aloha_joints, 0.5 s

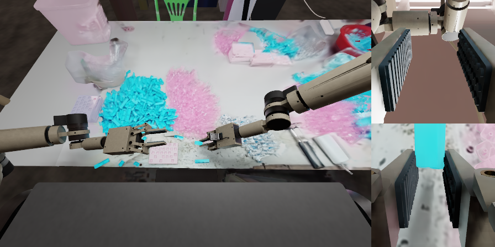R joints 12 86 119 93 -73 -7 -21, 331 -76 61, 3 58 -81, 100 0 3, 16. L joints 17 49 10 -108 146 36 -25, 291 76 279, 1 -97 25, 100 1 0, 30. Base. Head 0 66. Camera 173 2 640, 41 1 -91, 0 -100 -1
[0.290, 0.851, 0.168, -1.890, 2.548, 0.631, -0.440, 0.40, 0.206, 1.502, 2.078, 1.625, -1.274, -0.121, -0.372, 0.21, 0.000, 0.000, 0.000, 0.000, 1.150]

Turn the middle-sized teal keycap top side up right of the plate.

[0.290, 0.851, 0.168, -1.890, 2.548, 0.631, -0.440, 0.42, 0.232, 1.500, 2.141, 1.623, -1.443, 0.077, -0.179, 0.15, 0.000, 0.000, 0.000, 0.000, 1.148]
